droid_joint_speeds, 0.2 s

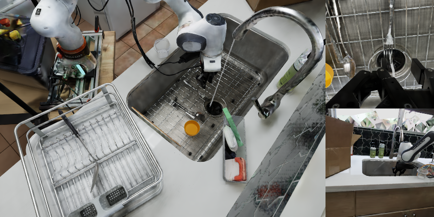R joints -16 31 -2 -111 -7 148 40, 618 -210 142, 8 -11 -99, 79 61 0, 42. Camera 367 -756 976, 3 46 -89, 100 -8 0

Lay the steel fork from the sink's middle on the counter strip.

[-0.04, 0.15, 0.01, 0.12, 0.00, 0.03, -0.03, 0.52]
